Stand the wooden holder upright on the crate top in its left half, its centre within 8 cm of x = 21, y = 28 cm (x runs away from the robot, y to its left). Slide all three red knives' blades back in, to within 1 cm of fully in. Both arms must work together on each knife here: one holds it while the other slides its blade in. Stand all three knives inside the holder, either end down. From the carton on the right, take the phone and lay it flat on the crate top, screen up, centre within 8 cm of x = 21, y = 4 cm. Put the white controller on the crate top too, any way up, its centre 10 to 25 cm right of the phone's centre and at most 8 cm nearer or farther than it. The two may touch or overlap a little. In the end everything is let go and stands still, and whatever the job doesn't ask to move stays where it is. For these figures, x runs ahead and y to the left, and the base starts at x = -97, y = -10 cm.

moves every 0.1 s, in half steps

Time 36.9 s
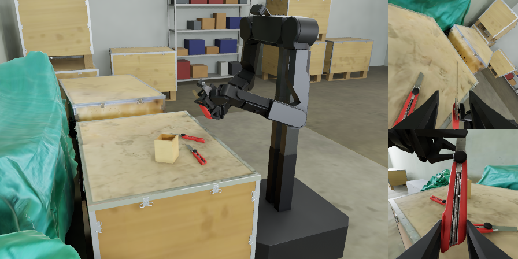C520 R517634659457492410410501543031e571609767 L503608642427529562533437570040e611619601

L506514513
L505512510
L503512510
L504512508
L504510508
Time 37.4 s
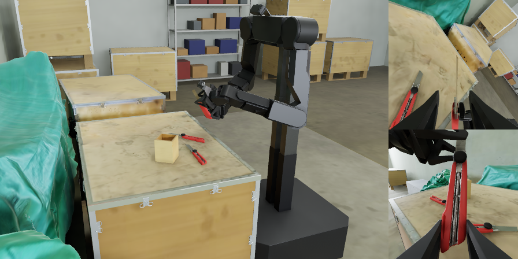C520 R517634659457492410410501543031e571609767 L503610643427530562533436570040e612619601

L503506503
hold
hold
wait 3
L502504501501500498485
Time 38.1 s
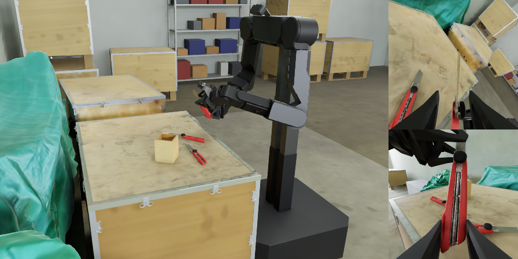C520 R517634659457492410410501543031e571609767 L503610643428530562533436570037e612619601

L501508503499502497485
L504512506499504496492
L506518506499504496500
L509522510
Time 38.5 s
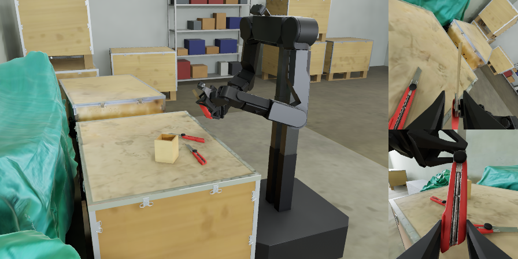C520 R517634659457492410410501543031e571609767 L504612644429531563534436569024e612619602

L514530514
L519540519
L520546526
L524552534500500494500
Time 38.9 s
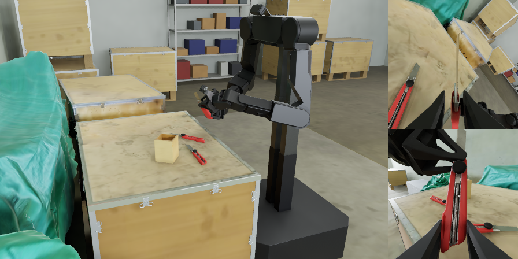C520 R517634659457492410410501543031e571609767 L507617648429531563534436569024e616620604

L525554537
L528558540501502496493
L528560540501502496493
L525558537499502496495
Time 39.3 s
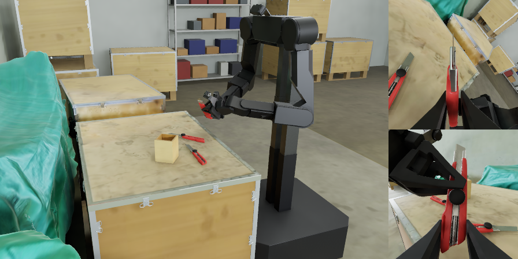C520 R517634659457492410410501543030e571609767 L511626655429530563534436569017e621620607

L522554529
L515540518
L511528510
L505518504
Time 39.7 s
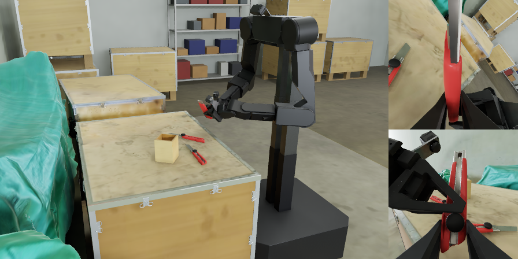C520 R517634659457492410410501543030e571609767 L514631659429531563534436569017e623620609

L504514501
L498504493499500496504
L494494487
L485474476
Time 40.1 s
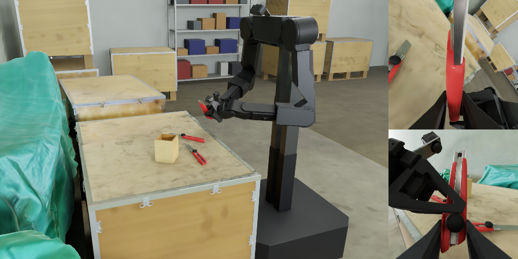C520 R518635659457493410410501543030e571609767 L514631659431533564532435569020e623620609

L478460467
R496500501 L474456465
L469454461497496508500
L475460463497496508500
